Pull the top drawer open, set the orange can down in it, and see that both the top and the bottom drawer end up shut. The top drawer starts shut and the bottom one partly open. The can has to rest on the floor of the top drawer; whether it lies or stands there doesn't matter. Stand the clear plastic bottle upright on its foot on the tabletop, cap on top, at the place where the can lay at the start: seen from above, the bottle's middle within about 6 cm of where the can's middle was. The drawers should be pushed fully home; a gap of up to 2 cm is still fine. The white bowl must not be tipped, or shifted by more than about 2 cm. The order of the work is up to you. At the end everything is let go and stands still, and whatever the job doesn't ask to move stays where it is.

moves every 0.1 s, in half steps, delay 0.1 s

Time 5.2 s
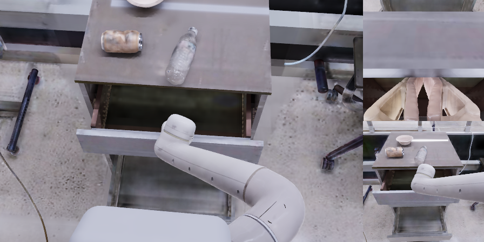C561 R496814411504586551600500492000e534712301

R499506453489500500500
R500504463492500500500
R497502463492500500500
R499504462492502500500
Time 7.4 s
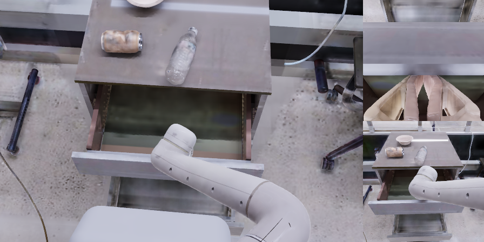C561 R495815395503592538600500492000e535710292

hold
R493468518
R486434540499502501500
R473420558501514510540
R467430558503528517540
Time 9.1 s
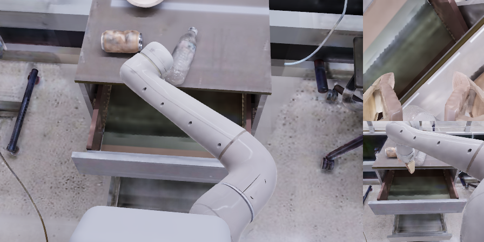C561 R471777432491592537557535426091e522716322

R460456562501532518500
R460458562501530518500
R474472542501518510500
R477474542501520510500
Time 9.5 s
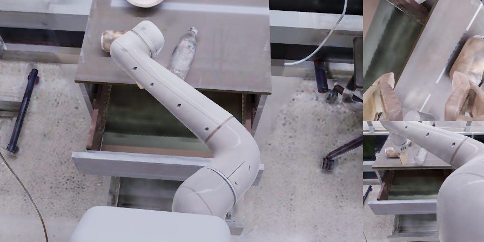C561 R464770442488591539538540417091e514719331

R471466554501528516500
R474474542501520513500
R476476541501518510500
R479472547501522513500
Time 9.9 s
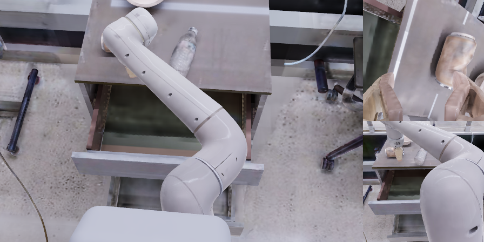C561 R460765450487591540520542411091e508722338

R476474547503520511500
R483480540503516508500
R484482532501512507500
R489486525501510507500
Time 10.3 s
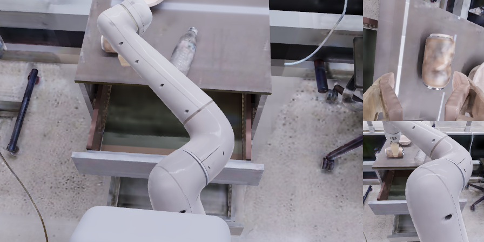C561 R456762457485590542506543410091e502725344

R491488523503510506500e474504511
R494486520503508503500e476502507
R496486518503506503500
R494490514
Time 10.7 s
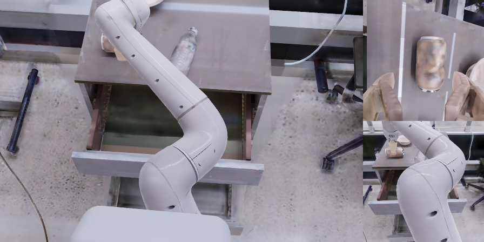C561 R454761460485589542501543410091e498726346

R499490513501506501500
R497488511501506501500
R496488513503504503500
R499490513
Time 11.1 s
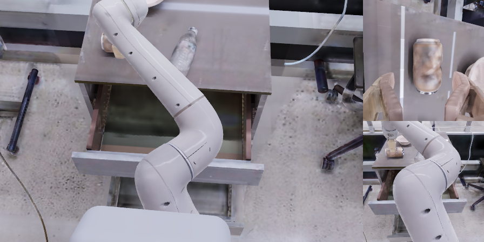C561 R453760462485589542497543410091e495728348

R500490508
R501492504e492492494
R501492504e493492493
R504488504
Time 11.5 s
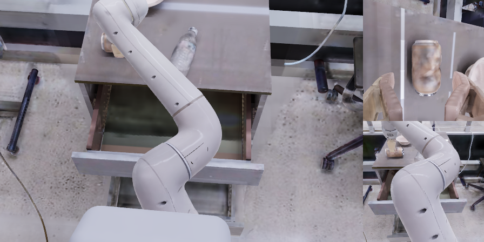C561 R453760462485589542496542409091e494728349

R500488503
R500490503
R501490504
R501488504
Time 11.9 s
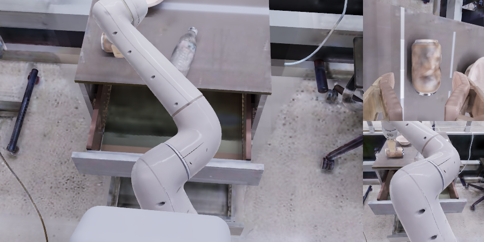C561 R453760462485589542497542409091e494728349

R501488504
R501490504
R501490504
R501490504
R501490504
R503510520
R501530535
R504550541503502500500
R504552541
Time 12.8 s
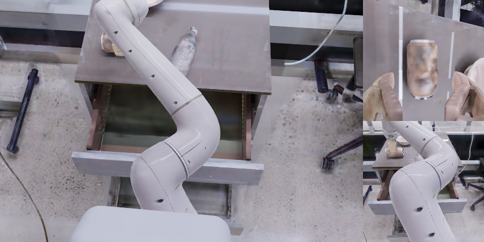C561 R453765468484588545496545411091e493731351

R506544531
R500540525
R498532518
R499530516
